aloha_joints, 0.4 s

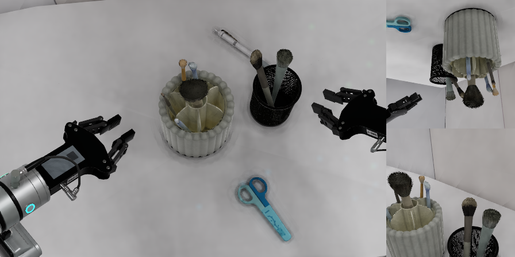R joints 1 82 -113 -83 -63 -31 103, 402 -211 153, 62 58 -53, 66 -75 -4, 27. L joints -4 -72 118 103 51 27 81, 366 114 259, 52 -77 -37, 83 56 0, 18. Camera 96 49 1029, 32 -5 -95, -14 -99 0
[-0.077, -1.260, 2.067, 1.797, 0.882, 0.468, 1.418, 0.28, 0.011, 1.436, -1.966, -1.457, -1.107, -0.545, 1.803, 0.43]

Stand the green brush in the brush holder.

[-0.077, -1.260, 2.067, 1.797, 0.882, 0.468, 1.418, 0.29, 0.218, 1.514, -1.956, -1.209, -1.024, -0.597, 1.897, 0.44]
